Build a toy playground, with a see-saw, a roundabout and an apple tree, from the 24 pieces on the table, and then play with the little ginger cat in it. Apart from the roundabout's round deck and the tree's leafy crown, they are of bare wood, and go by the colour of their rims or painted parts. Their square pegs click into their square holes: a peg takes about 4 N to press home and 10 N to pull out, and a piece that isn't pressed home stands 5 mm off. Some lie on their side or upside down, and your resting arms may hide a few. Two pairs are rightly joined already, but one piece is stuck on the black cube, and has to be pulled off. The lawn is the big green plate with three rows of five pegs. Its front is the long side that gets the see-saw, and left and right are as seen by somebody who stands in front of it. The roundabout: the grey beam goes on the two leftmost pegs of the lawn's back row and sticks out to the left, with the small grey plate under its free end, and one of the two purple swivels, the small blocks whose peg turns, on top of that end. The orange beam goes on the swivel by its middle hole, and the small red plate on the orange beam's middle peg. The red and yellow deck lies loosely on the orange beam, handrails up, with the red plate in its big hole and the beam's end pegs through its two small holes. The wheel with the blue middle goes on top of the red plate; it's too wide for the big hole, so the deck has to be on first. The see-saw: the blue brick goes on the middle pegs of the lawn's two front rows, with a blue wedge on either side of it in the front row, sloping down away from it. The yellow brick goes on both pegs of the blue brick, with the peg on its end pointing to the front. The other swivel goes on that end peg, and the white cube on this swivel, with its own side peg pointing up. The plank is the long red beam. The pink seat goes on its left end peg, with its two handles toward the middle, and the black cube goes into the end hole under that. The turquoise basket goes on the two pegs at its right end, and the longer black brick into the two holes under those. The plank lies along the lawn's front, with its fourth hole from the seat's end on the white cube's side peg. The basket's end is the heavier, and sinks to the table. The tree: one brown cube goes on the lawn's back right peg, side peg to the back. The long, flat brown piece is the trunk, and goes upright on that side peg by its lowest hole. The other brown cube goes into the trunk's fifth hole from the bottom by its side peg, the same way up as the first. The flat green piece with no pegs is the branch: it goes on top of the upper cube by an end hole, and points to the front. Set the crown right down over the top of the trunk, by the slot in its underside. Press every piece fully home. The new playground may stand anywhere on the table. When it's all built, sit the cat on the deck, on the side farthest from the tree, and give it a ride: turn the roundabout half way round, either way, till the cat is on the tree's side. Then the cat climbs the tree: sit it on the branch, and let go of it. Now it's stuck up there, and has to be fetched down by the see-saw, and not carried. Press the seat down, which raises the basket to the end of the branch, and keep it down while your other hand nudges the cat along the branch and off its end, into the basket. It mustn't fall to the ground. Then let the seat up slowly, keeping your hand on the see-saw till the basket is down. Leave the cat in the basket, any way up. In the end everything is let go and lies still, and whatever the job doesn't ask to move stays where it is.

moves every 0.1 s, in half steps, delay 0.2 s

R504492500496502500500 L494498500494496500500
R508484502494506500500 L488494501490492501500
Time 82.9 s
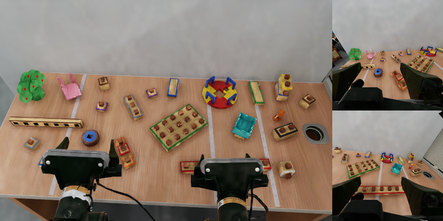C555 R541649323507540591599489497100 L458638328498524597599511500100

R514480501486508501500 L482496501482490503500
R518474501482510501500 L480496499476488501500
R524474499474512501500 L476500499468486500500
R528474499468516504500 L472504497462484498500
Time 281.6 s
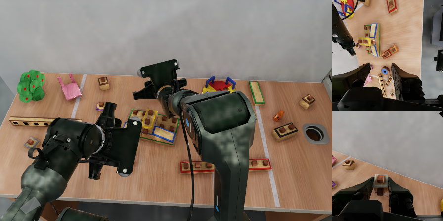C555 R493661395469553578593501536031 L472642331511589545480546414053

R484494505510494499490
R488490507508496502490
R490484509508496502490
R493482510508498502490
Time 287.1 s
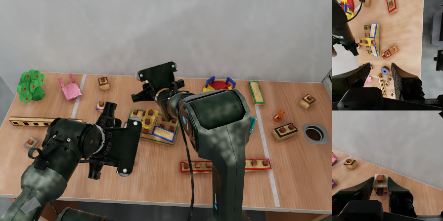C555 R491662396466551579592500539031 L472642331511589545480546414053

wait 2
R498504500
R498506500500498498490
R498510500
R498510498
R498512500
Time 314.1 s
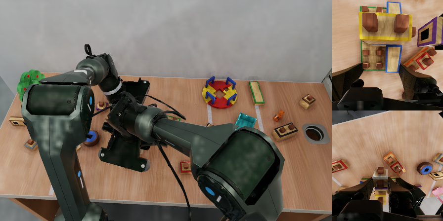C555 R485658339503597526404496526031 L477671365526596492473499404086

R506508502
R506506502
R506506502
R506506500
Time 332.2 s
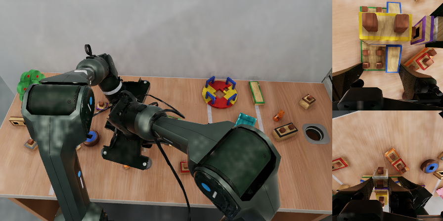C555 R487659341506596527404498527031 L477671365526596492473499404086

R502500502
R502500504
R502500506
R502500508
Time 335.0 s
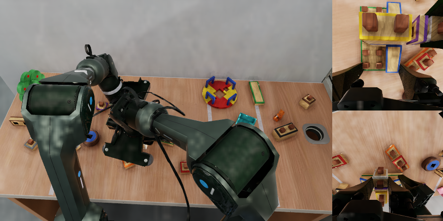C555 R487659342506596527404498528031 L477671365526596492473499404086

R499502476
R503504482
R505504486
R507504486
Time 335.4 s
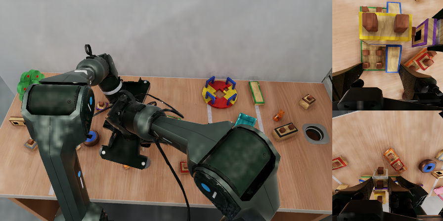C555 R486658341505596527404497527031 L477671365526596492473499404086

R507504488
R507504488
R507504490
R506502494
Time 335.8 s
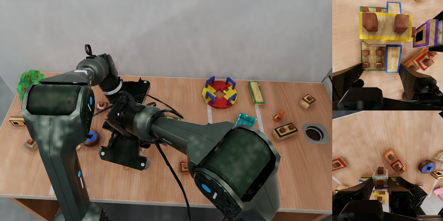C555 R486659340505596527404497527031 L477671365526596492473499404086

R506500496
hold
hold
hold
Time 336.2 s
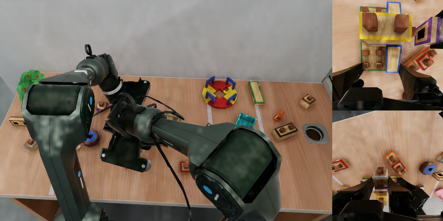C555 R486659339505596526404498527031 L477671365526596492473499404086

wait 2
R500500506
R503500512
R505500518
R503500516
R501500514
R497500510
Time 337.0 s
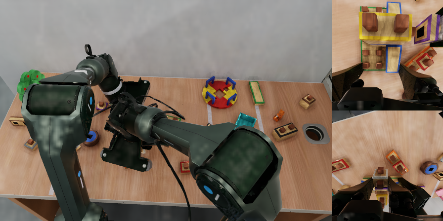C555 R487659340506596526404499527031 L477671365526596492473499404086

R495500510
R495500510
R495500510
R496500508
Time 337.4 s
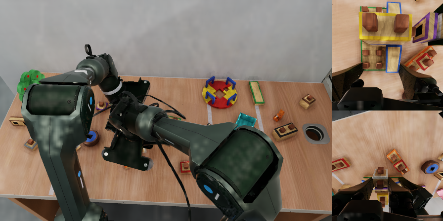C555 R487659340506596526404499527031 L477671365526596492473499404086

R496500504
hold
hold
hold
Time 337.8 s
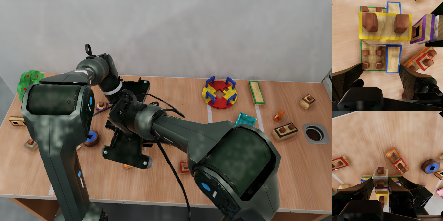C555 R487659341506596526404499527031 L477671365526596492473499404086

hold
R500500502
R500498504
R500500508
R501500510
R503500512
R505498516
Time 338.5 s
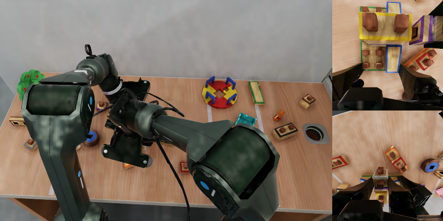C555 R487659342506596526404499527031 L477671365526596492473499404086

R503498514
R503498512
R500498508
R500498504
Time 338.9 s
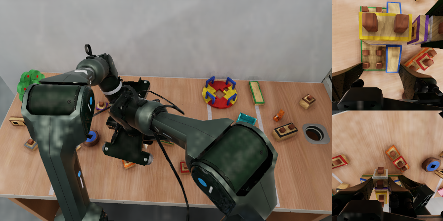C555 R488659343506597525404499528031 L477671365526596492473499404086

R500500504
R500500504
R500500504
R500500504
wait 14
R496498492
R495498486
R493498480500498502490
R493498482
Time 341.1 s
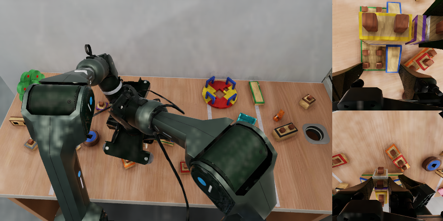C555 R488659343506596526404499527031 L477671365526596492473499404086

R495498478
R493500474
R492500468500502502490
R492498470
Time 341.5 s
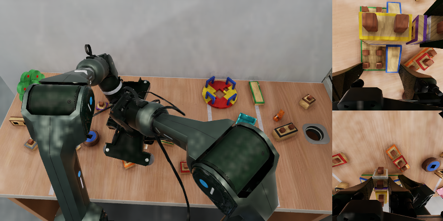C555 R488659342506596527403499525031 L477671365526596492473499404086

R493498476
R501498480
R505500482
R507500482494502498490
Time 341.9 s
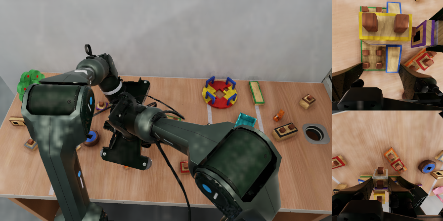C555 R486659341504596529403496525031 L477671365526596492473499404086

R507500484494502498490
R507500484
R503502488
R503502490
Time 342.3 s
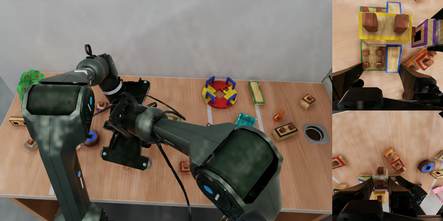C555 R486658341503596529403496525031 L477671365526596492473499404086

R502502494
hold
hold
hold
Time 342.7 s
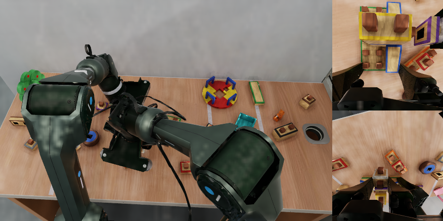C555 R486659339504596527403497526031 L477671365526596492473499404086

hold
R502502502
R506502506
R507502510
R503500512
R503500512
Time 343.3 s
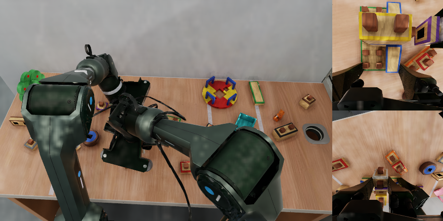C555 R487659339504596527403498525031 L477671365526596492473499404086

R501500510
R498500508
R498500508
R498500508
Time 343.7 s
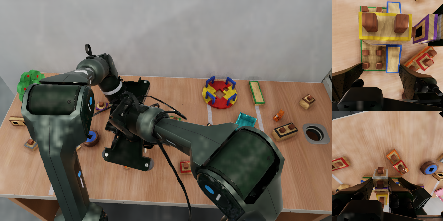C555 R487659340505596527403498525031 L477671365526596492473499404086

R498500506
R496500504
R496500504
R496498504
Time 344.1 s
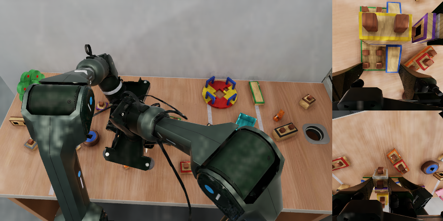C555 R488659340505596526403498525031 L477671365526596492473499404086

hold
hold
hold
hold
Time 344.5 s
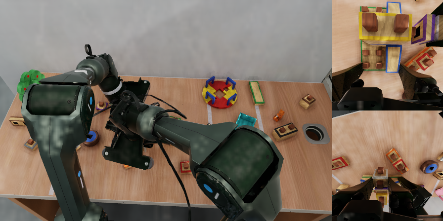C555 R487659340505596527403498525031 L477671365526596492473499404086

R502500500500502500490
R502498502
R502498502
hold
R504500504
R504500506
R502500508
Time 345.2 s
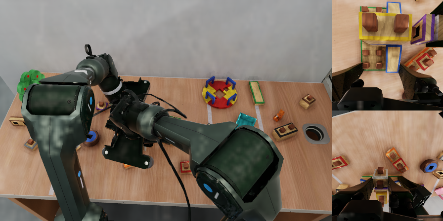C555 R487659341504596527403497526031 L477671365526596492473499404086

R502500508
R503500510
R502498508
R502498508
